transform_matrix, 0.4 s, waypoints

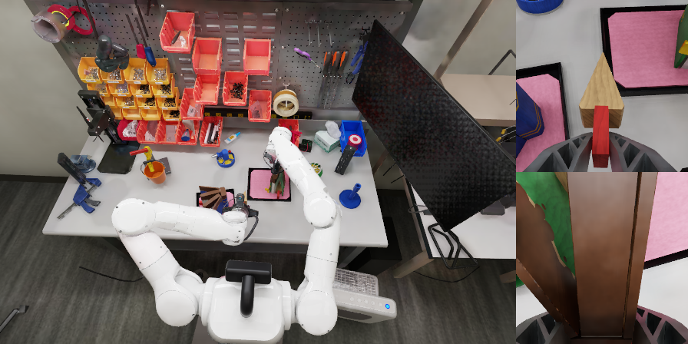R 632 -98 129, 29 -8 -95, 29 96 0, 32. L 404 63 109, 64 -2 -76, -3 -100 0, 10. Camera -113 -34 1198, 54 3 -84, 7 -100 1
right matrix: -0.912 0.289 0.291 0.632 0.276 0.957 -0.083 -0.098 -0.302 0.005 -0.953 0.129; gripper: 0.032
left matrix: 0.764 -0.025 0.645 0.404 -0.018 -1.000 -0.018 0.063 0.645 0.002 -0.764 0.109; gripper: 0.010

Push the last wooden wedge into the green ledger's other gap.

right matrix: -0.912 0.289 0.291 0.632 0.276 0.957 -0.084 -0.098 -0.303 0.004 -0.953 0.129; gripper: 0.000
left matrix: 0.611 -0.323 0.723 0.418 -0.205 -0.946 -0.249 -0.007 0.764 0.004 -0.645 0.047; gripper: 0.000
